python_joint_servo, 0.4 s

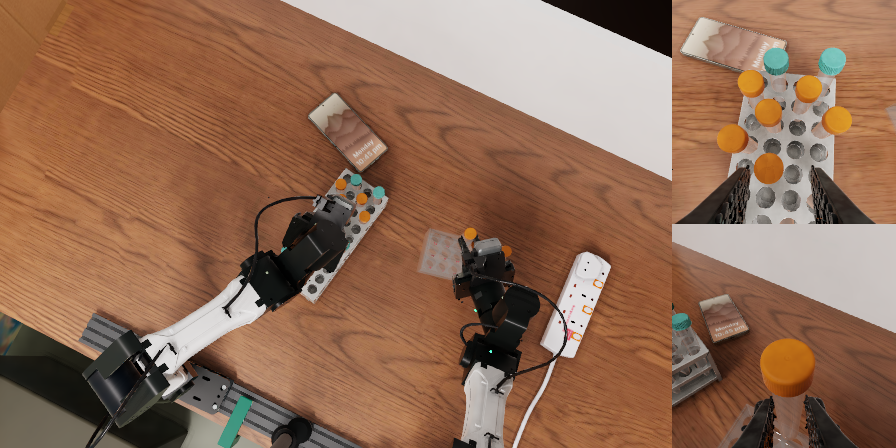R joints 3 97 48 25 -34 -16, 446 -130 172, 73 60 -34, 64 -76 3, 15. L joints -29 85 57 -21 -14 -18, 373 102 170, 68 -6 -73, -7 -100 1, 32. Camera 159 -11 1470, 16 8 -98, 44 -90 0
right.servo_j([0.057, 1.686, 0.833, 0.431, -0.595, -0.281])
right.gripper.move(0.015)
left.servo_j([-0.501, 1.479, 1.002, -0.371, -0.246, -0.321])
left.gripper.move(0.032)

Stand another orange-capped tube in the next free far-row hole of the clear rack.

right.servo_j([0.052, 1.689, 0.824, 0.431, -0.574, -0.264])
right.gripper.move(0.009)
left.servo_j([-0.505, 1.495, 0.956, -0.322, -0.323, -0.370])
